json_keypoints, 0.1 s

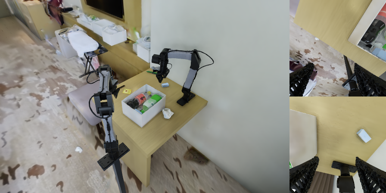R 210 -293 166, -4 5 -100, 25 -97 -5, 86. L 293 190 220, 12 -9 -99, -86 -51 -6, 93. Camera -546 628 1040, 54 -51 -67, -68 -73 0
{"right": {"points": [213.8, -298.9, 285.7, 196.1, -242.2, 168.7, 222.9, -344.6, 163.1]}, "left": {"points": [279.0, 200.1, 338.8, 244.7, 160.6, 216.8, 341.6, 219.0, 223.4]}}

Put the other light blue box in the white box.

{"right": {"points": [227.3, -321.2, 266.1, 220.8, -263.9, 148.3, 228.2, -369.4, 144.1]}, "left": {"points": [279.0, 200.1, 338.7, 244.4, 160.5, 216.7, 341.8, 219.2, 223.2]}}
